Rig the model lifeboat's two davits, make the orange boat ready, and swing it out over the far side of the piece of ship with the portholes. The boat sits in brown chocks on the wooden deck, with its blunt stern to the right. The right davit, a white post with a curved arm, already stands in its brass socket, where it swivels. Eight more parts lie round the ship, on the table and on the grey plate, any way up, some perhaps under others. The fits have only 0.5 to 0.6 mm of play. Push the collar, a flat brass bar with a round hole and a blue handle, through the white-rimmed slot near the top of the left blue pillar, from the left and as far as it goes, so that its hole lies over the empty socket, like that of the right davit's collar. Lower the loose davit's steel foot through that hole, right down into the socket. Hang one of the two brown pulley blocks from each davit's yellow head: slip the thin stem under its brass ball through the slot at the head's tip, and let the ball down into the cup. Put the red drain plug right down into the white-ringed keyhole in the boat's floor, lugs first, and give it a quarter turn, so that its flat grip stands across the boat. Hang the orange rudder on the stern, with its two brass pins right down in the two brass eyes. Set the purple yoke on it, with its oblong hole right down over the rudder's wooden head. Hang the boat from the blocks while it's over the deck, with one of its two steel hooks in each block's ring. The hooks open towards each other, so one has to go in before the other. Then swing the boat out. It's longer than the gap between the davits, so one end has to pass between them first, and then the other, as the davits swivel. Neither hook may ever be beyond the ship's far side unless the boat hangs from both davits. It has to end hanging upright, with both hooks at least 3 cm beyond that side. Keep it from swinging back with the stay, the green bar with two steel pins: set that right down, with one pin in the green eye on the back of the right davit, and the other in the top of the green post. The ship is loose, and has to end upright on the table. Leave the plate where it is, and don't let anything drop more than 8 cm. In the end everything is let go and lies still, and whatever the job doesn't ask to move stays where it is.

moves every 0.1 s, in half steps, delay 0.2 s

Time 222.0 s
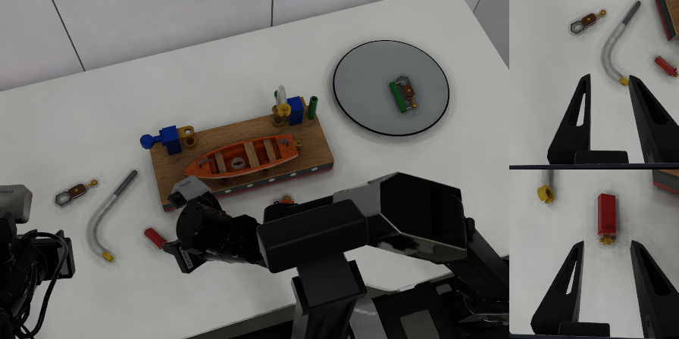C563 R463715327432568528564536567038 L425680318497571570600500505034

R483520507
R481514509503500503500
R485514508
R490508505
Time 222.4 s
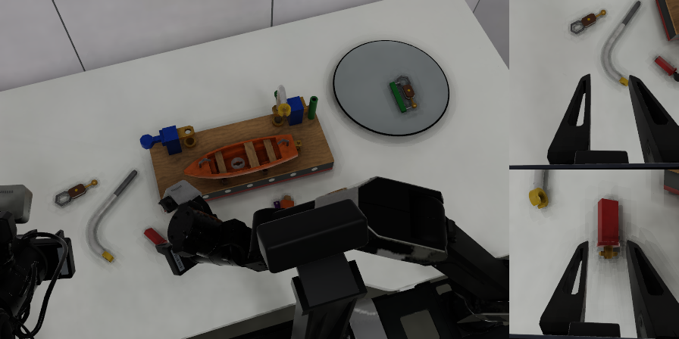C563 R459719327432568528564536568031 L425680318497571570600500505034

R490506505
R489506507
R487508508
R487510508
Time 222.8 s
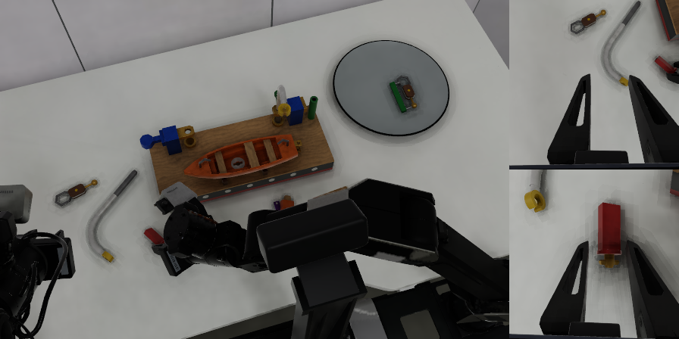C563 R457721328432567528564536568031 L425680318497571570600500505034

R494510506
R499508504
R501508503
R501506503501500498469
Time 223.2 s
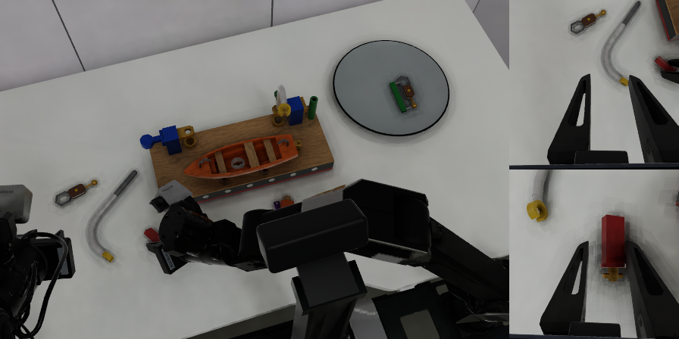C563 R455722329431566529563537568031 L425680318497571570600500505034

R501508503501500498469
R501504503501500498482
R501504503501500498484
R501504503501500498484
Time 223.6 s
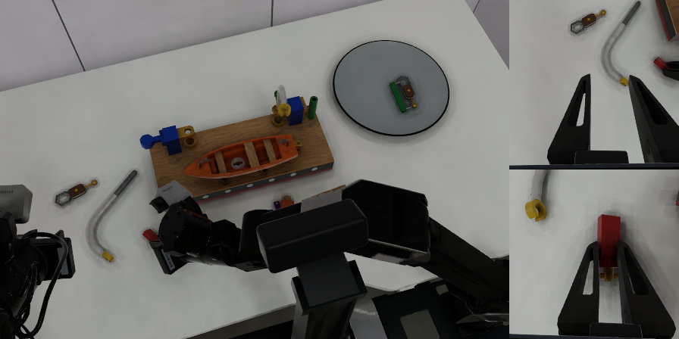C563 R455722329431566529563536568017 L425680318497571570600500505034

R501506503501500498484
R502504501
hold
hold
hold
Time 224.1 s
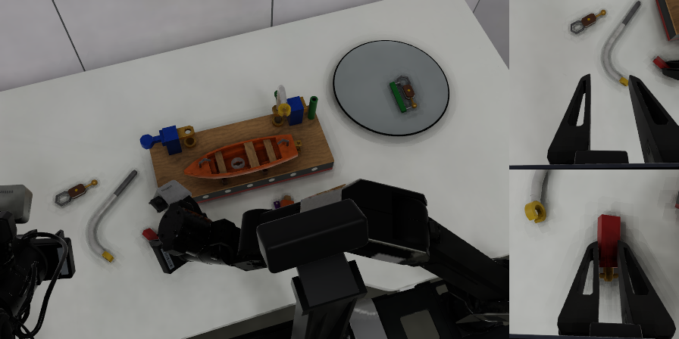C563 R455722329431566529563536569017 L425680318497571570600500505034

R500482500 L519500514499504491496
R500464500 L535500530499508483500
R508446501505500504490 L553500544498512474500
R512432502512502510490 L560504548495514469500
R511438499512502510490 L543504537496512480500
R524448503517502512490 L544506535494510479500
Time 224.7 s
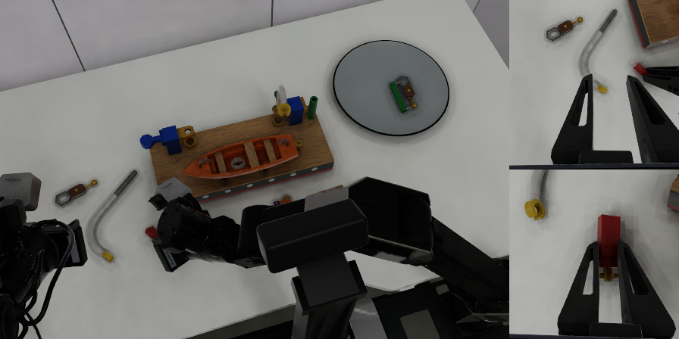C563 R457719330433568531565533569017 L433680323510571570599486500031

R540448506525504512490 L557504537492510472500
R537458503518502510490 L547504532494510479500
R539452502517502512490 L548508528491510481500
R549450509524506512490 L558508529491510476500
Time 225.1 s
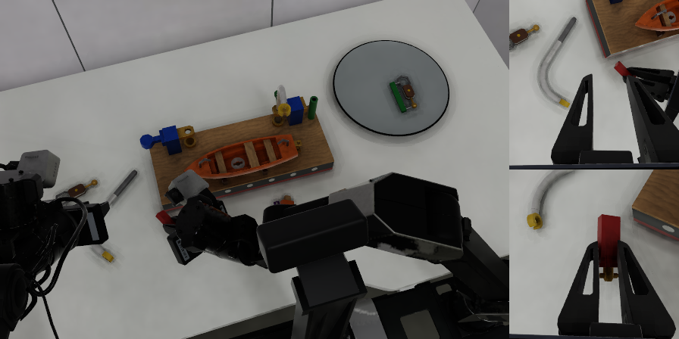C563 R463710333431560541565526571017 L442680329526570567595469494031

R547460504520506509490 L550504526493510481500
R548456501518506510490 L550510522489510482500
R556456503520506510490 L556508522488510477500
R556460503518506510490 L554508521490510480500
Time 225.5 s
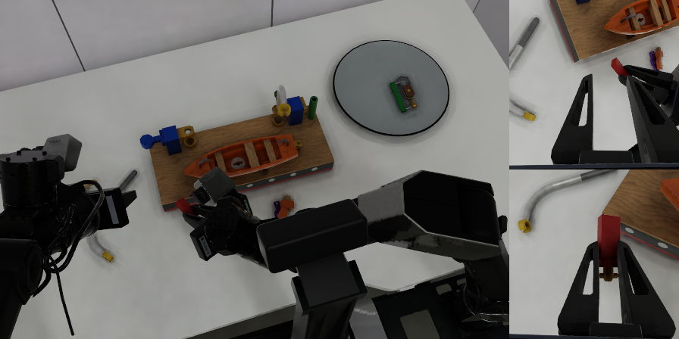C563 R471704335431551552567519571017 L452680333540568562589456491031

R557460505518506510490 L555510519487512481500
R563462505520508510490 L564510518484512478500
R556466503516508509490 L555510517487510481500
R551470499512506508490 L559514512485512481500
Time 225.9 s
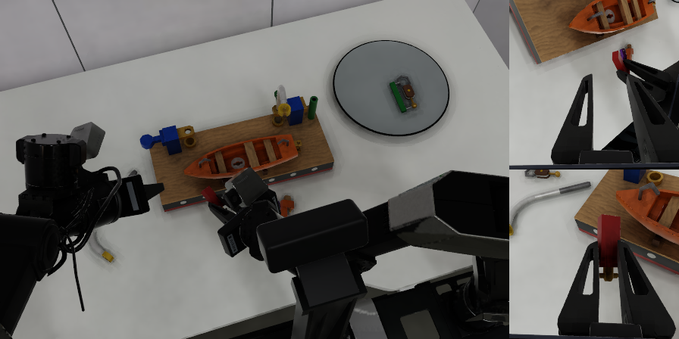C563 R483699338433541562571511570017 L462681336554565553581442490031

R546472500510504507490 L564512510483512480500
R536478499508504507490 L552512508486510485500
R523480499506502508490 L544512506487510488500
R514484496505500506490 L541510504487508488500
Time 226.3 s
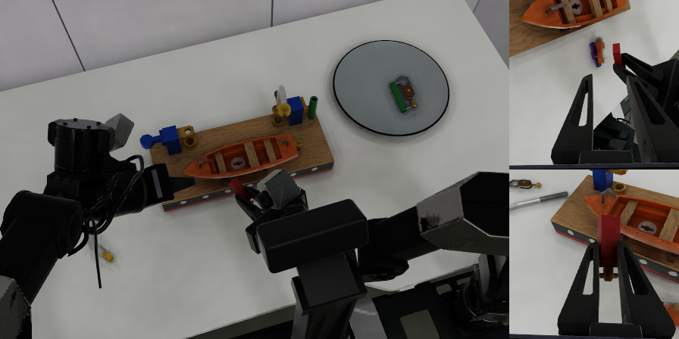C563 R493695339435534568574507567017 L473682338566561543571430491031

R511488497 L539508504488508490500
R509484497502500507490 L530508503492506493500
R508486496502502507490 L524506503494506494500
R505488497 L516504503497504497500
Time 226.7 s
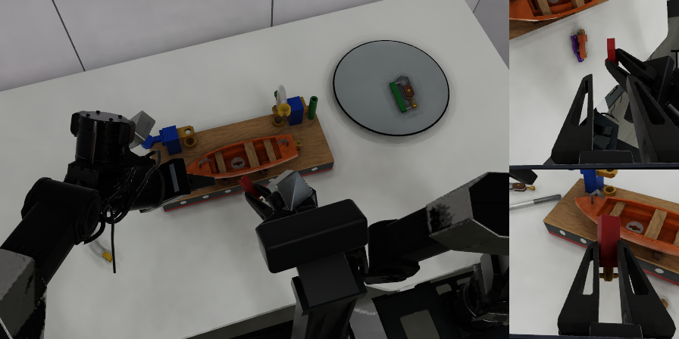C563 R496694340436531570575505566017 L480683338573559535565424493031

R500488494 L514504502497502497500
R499488496 L515502500495502496500
R497488495 L517504499495504496500
R497488495 L519504500493504496500
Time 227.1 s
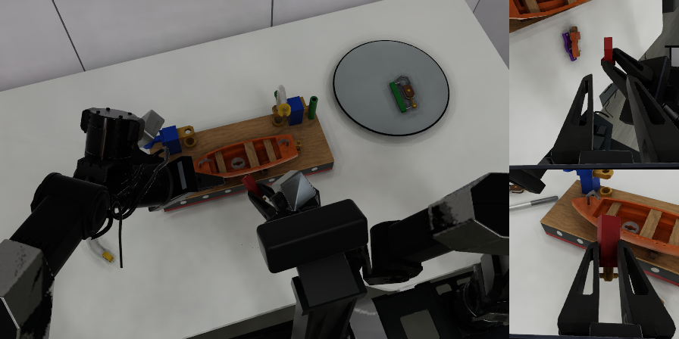C563 R497694340437530571576505565017 L483684339575558532562422494031

R499490496 L517504499495504496500
R499494497 L510504501
L504502501
hold
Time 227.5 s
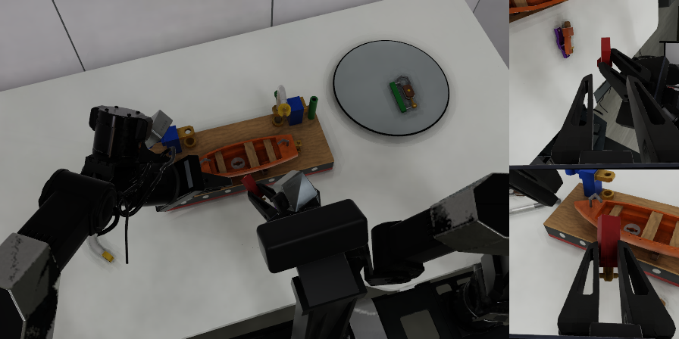C563 R497693339436529571575506566017 L486684338577557529560420496031

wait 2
L518514508498500499493
L530524512499500497493
L526524510500502500495
L521526507497502501494
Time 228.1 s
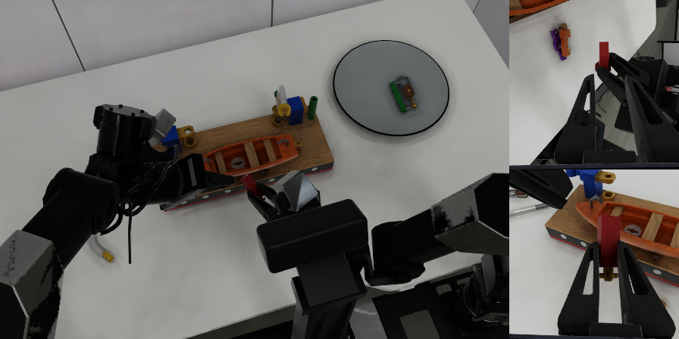C563 R496692339436529571575507566017 L488685340578556529559420495026

L520518509500500500495
L519518506
L515518505
L510512503
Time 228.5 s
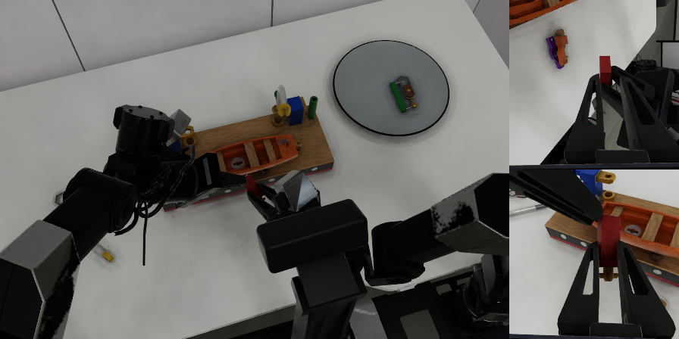C563 R496692339436529571575507566017 L493688341578555528559419495020

L508510502
L510510503
L511512504
L513514504
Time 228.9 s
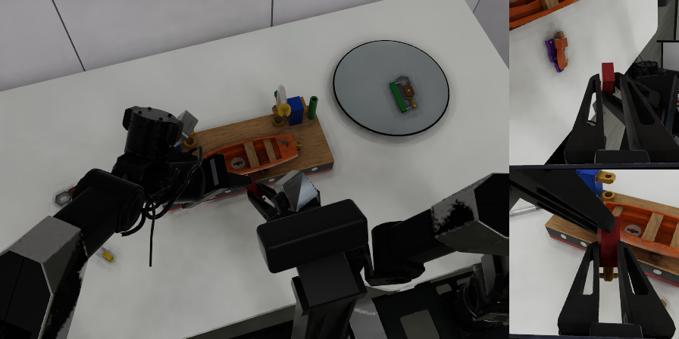C563 R496692339436529571575507566017 L495690342578555528559419495020

L508510502
L504506501
hold
L500502500500500500481
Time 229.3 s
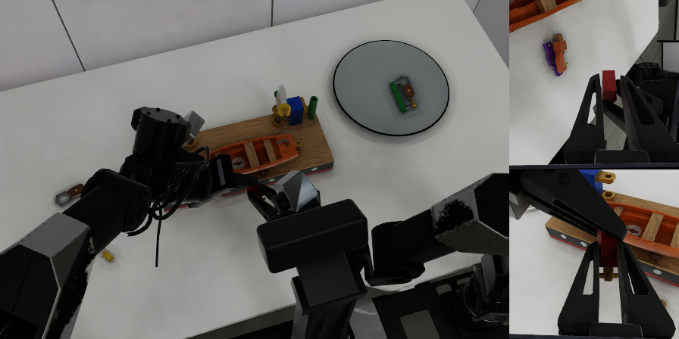C563 R496692339436529571575507566017 L497691343578555528559419495020

L500502500500500500481
L500500500500500500492
L500500500500500500492
L500500500500500500493
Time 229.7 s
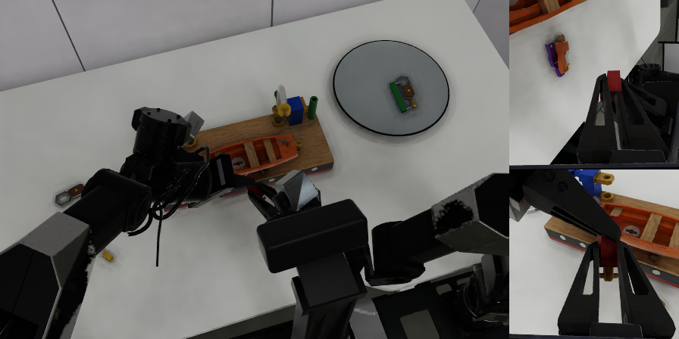C563 R497692339436529571575507565017 L496692343578556529559420495009

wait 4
R501500503500500500514
R502500507500500500513
R502500507500500500511
R503500505
R513496493
R521492481
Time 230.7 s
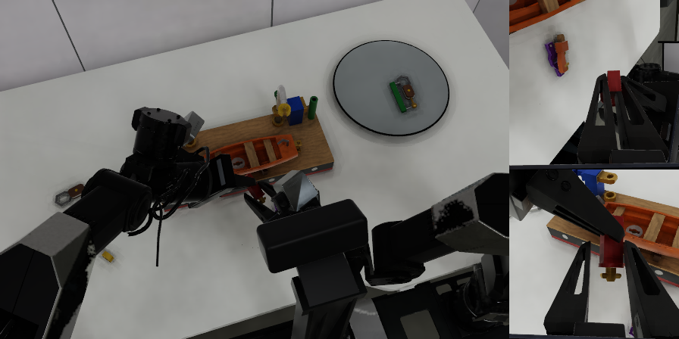C563 R496692339435529570575507566028 L497692343578556528559420495009

R517492480
R515494480
R518496483
R520494483
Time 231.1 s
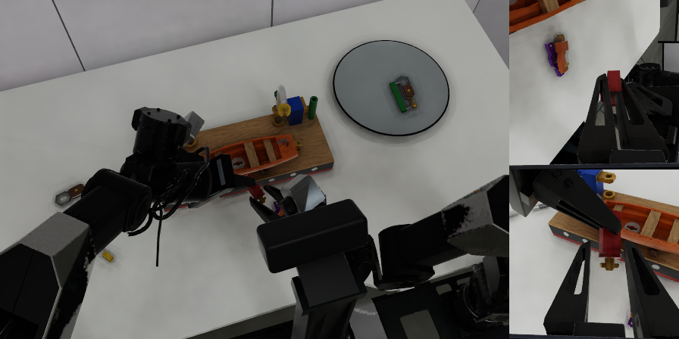C563 R499691337435529571575507566028 L497692343578556528559420495009

R515494486
R511496491
R511496491
R513496492
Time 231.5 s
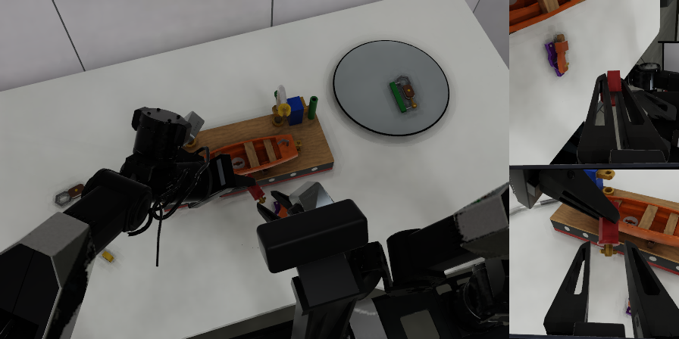C563 R501690334435529571575507566028 L497692343578556528559420495009

R512496489
R511496491
R508498494
R505500497
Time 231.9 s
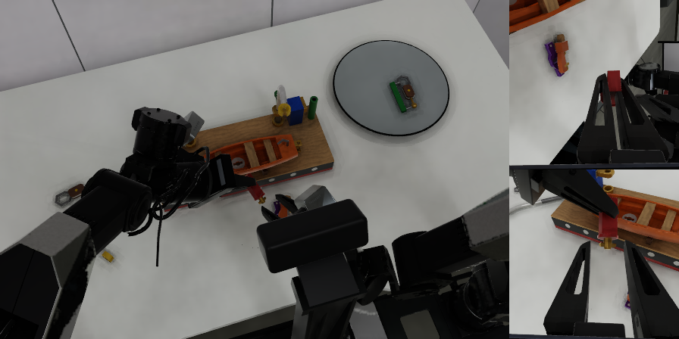C563 R503689332435529571575507566028 L497692343578556528559420495009

hold
hold
hold
R517496518497502495500 L498502506508506502492
R533490534496504492500 L496502513518512504492
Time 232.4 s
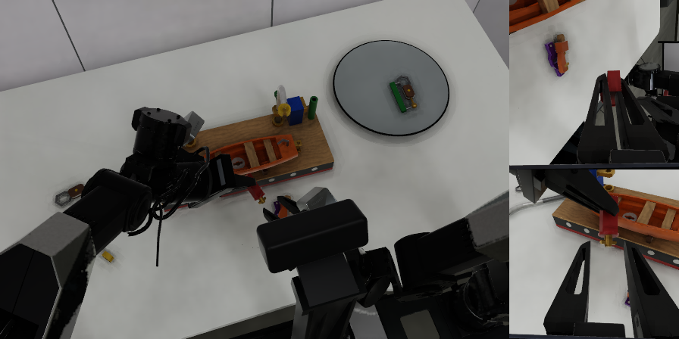C563 R503689332435529571575507566028 L497692343578556528559420495009

R553480546492508493500 L495504517522514505492
R560480548490508491500 L492504518522514505492
R558478543492506493500 L495504515517512505492
R561480538492506493500 L495504515517512505492
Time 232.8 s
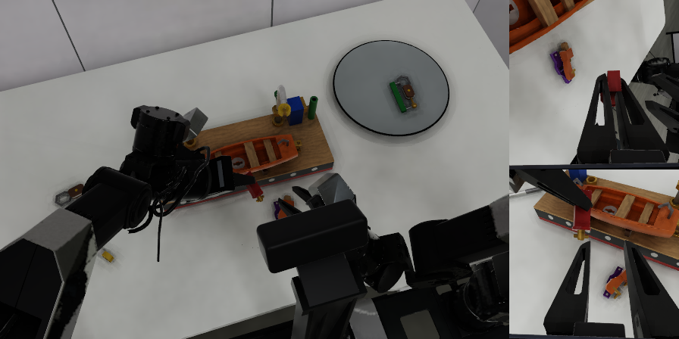C563 R511689337439536570576504564028 L496693344579555528561423481009

R569484534490506493500 L495502515518512504492
R569482532490508493500 L493504515518512504492
R572482531490508493500 L493504515518512504492
R572486531490508491500 L495504517520512504492
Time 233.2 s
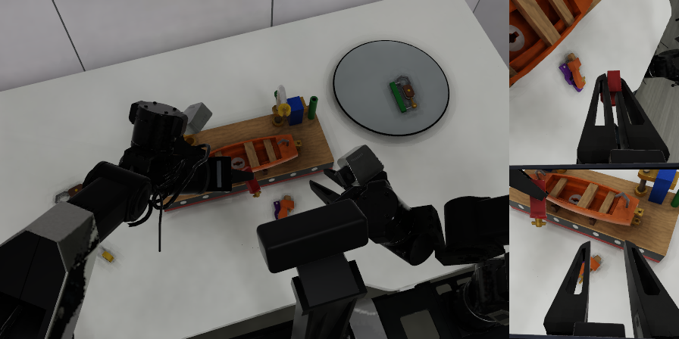C563 R523687343444545569579503562028 L496693347580554528561428465009

R572488531490508491500 L493502517520510504492
R568488538490508491500 L493502515518512504492
R567488546491510489500 L495502515520512504492
R566488550492512487500 L495504517517512505492
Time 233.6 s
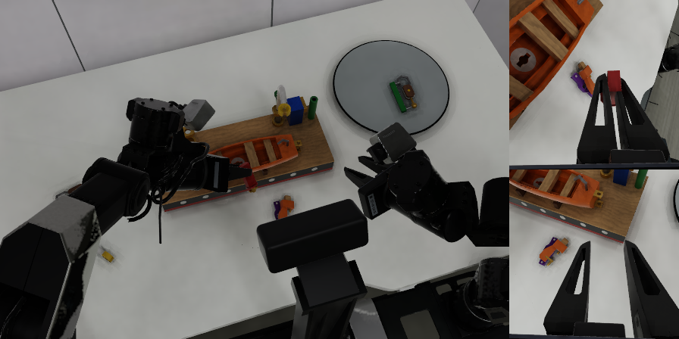C563 R536686348450555567580502559028 L495694349581553528559436450009

R569486547491510489500 L493506515517512505492
R571484541490510491500 L493506517517512505492
R574482538492512493500 L493506515517512505492
R574480530491510495500 L493504517522514505492
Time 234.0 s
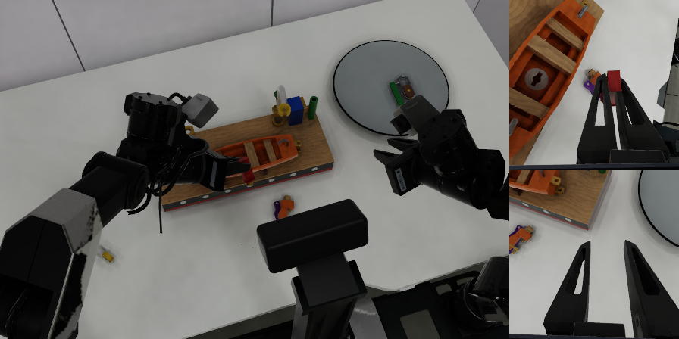C563 R548685355457564564582498557028 L495694352581551527555446437009

R576478524490510497500 L493506517523514505492
R557480518494510498500 L494506513515510505492
R544482512497510501500 L495504515517512505492
R538486506496506501500 L494504519523516505492
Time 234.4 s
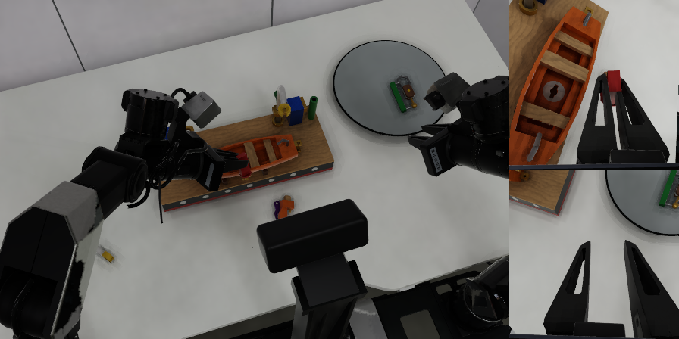C563 R561683360463570560584498554028 L494695354582551526550458424009

R528488505 L491506520525518506492
R513490506 L491508520525518508492
R503494503 L491508520527518508492
R501496503 L491508520527518507492
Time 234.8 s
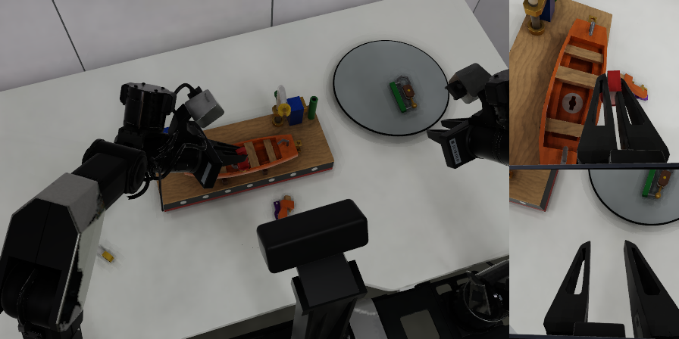C563 R567681360465572560586500551028 L493695357583550525541475413009

L490510520525518506492
L490512518523516505492
L492510512512508502492
L496512507
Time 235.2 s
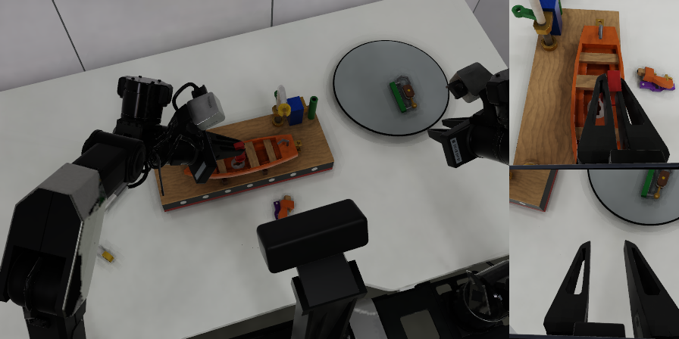C563 R567681360465572560586500551028 L492696360584549524530495405009

L496512505502500501492
L497514503
L496518501
L497516501
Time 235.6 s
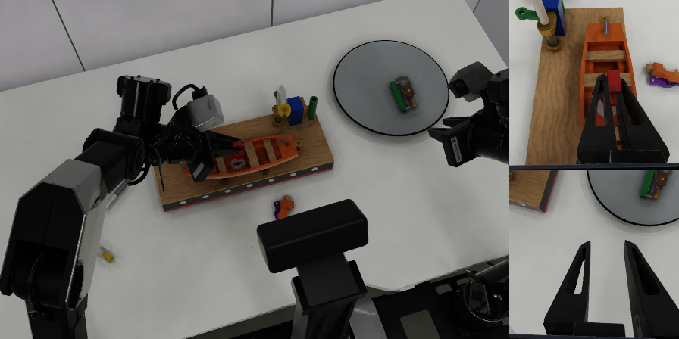C563 R567680361465572560586500551028 L492698362584548523527499404009

L497510501
L497504501
hold
hold
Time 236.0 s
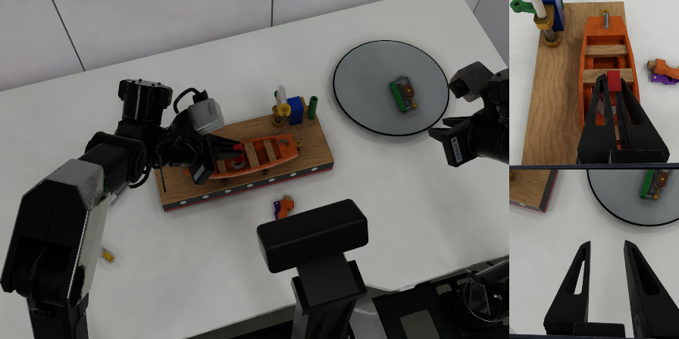C563 R567680361465572560586500551028 L492700362584548523527499404009

hold
L496506501
L498512499
L498512499
L498508499
hold
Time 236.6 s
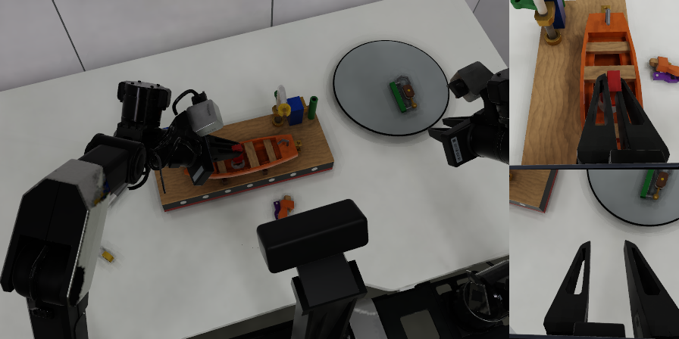C563 R567680361465572560586500551028 L491701362584548524527499404009

hold
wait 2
L503504499
L505508497
L505514497
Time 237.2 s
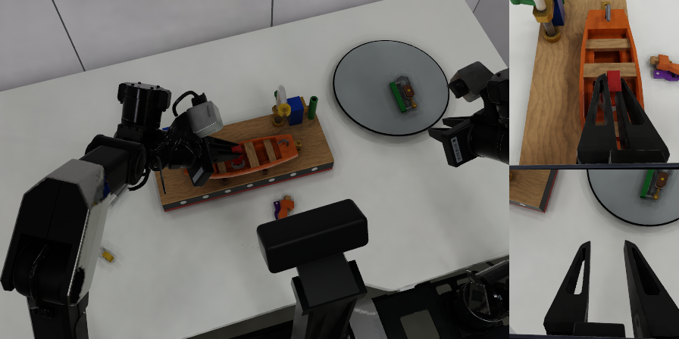C563 R567680361465572560586500551028 L491702362584548524527499404009

L505516497
L505516497
L503516497
L503510499
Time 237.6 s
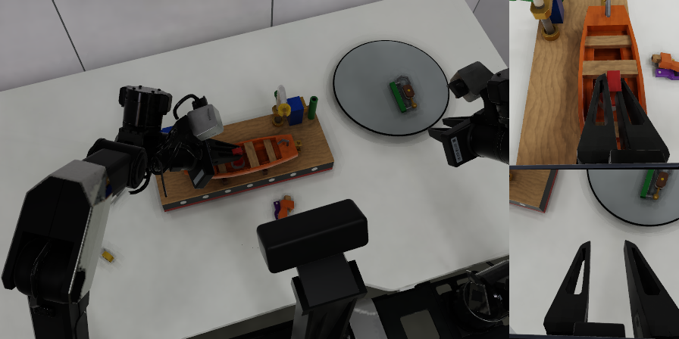C563 R567680361465572560586500551028 L491704362584548524527500404009

L503504499
hold
L503502499
L503502499
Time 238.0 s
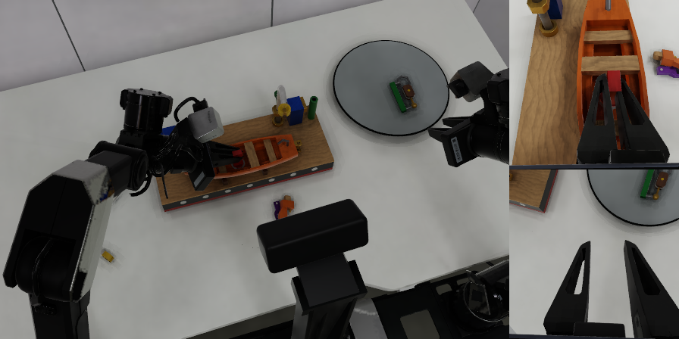C563 R567680361465572560586500551028 L492706362584548524527500404009

L503502499
L503502499
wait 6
L500500500502492501492
L500500500502482501492
L499502497501472503492
L497502497499466502492
L494502498501462503492
L494504500501462503492
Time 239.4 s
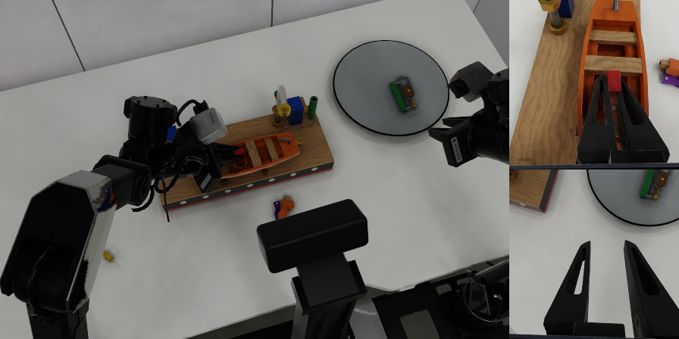C563 R567680361465572560586500551028 L492705362580548535541499409009

L491506501499460502492
L489510501497458503492
L490514497497460503492
L492512493497462503492
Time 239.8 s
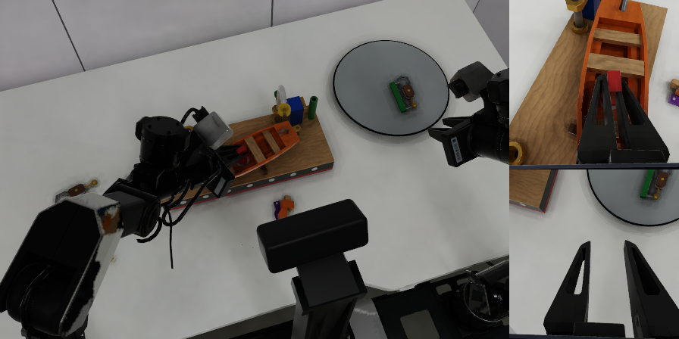C563 R567680361465572560586500551028 L493704363569546556563500422009

L492512493497462503492
L492512493497464503492
L492512493497464503492
L492512493495462503492
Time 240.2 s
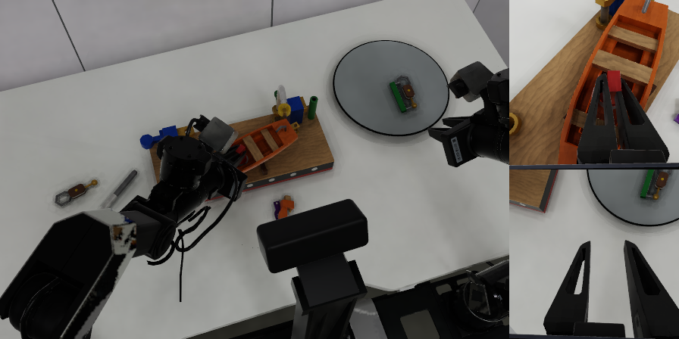C563 R567680361465572560586500551028 L492704364551546572582500442009

L491512495495462503492
L493512496497464503492
L495512496497464503492
L495512496495464503492
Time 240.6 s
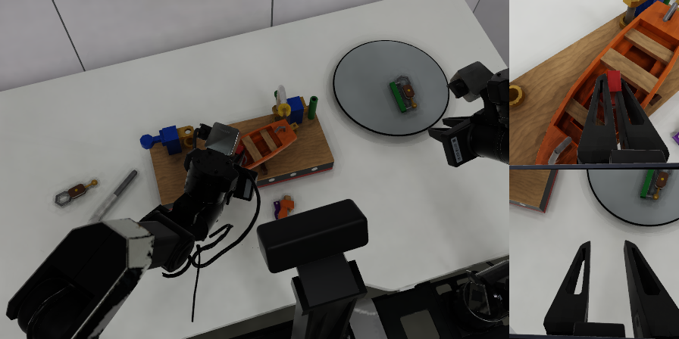C563 R567680361465572560586500551028 L491704364530546583594499467009

L495512496494464505492
L494512498496464505493
L496512499496464505493
L496512499496464505493
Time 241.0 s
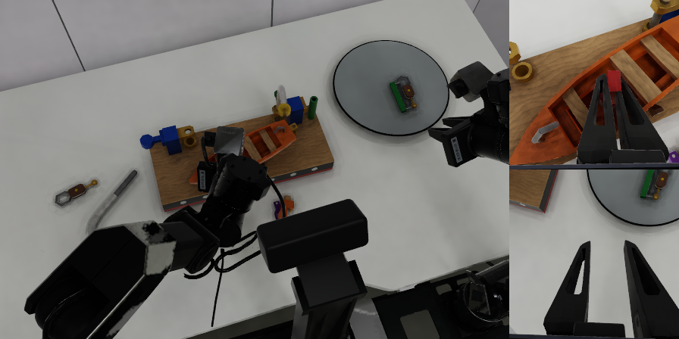C563 R567680361465572560586500551028 L490704364508547588600497493009

L496512499496468505493
L496512499494470505493
L496512499494476505493
L496512499494484505493
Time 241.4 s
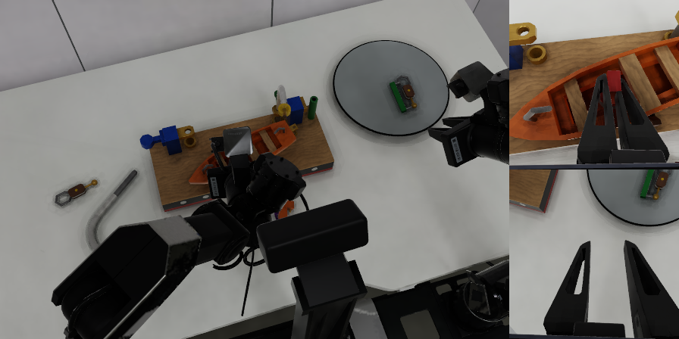C563 R567680361465572560586500551028 L490704363486547587598497518009

L496512499496492505492
L496512499496498505492
L496512499
L494512500
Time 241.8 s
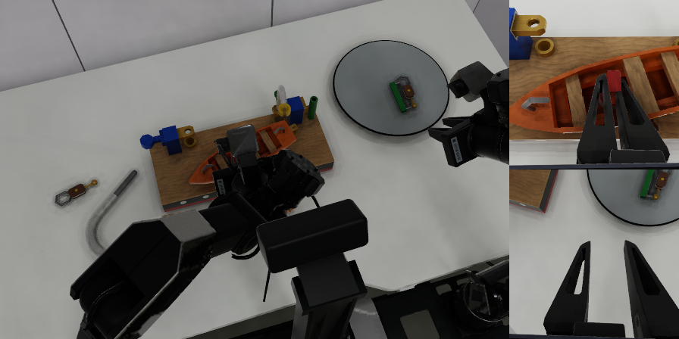C563 R567680361465572560586500551028 L490704363476547585596498528009

L496512501
L496510499
L496510499
L496510499
L498506499497500501514
L500502500500500500513
L499500502502500501510
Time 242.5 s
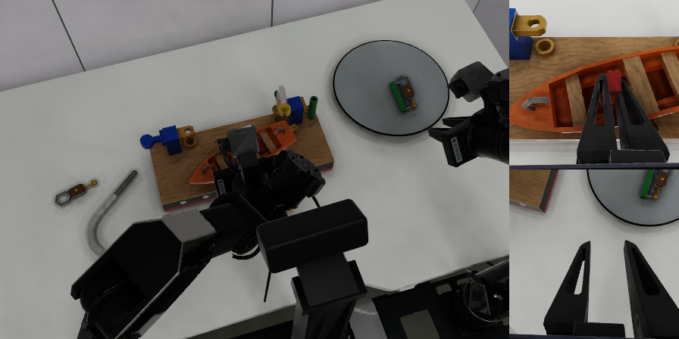C563 R567680361465572560586500551028 L490704363476547585596498528010

L499486504505498497500
L502474492505498497500
L505468483505498497500
L509464478508498496500
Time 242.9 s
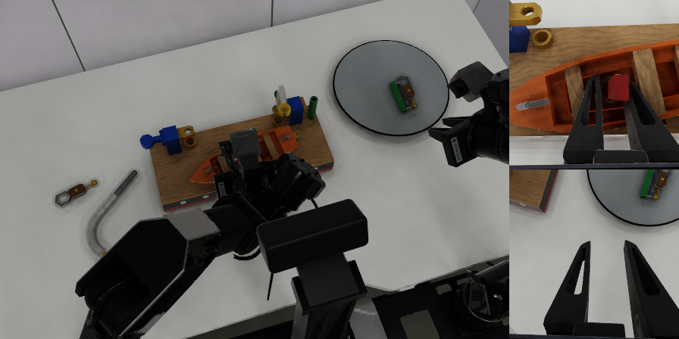C563 R567680361465572560586500551028 L490708363476549584596501527020

L507464483508498494500
L504466487508500496500
L503468490506498495500
L504468489506498495500
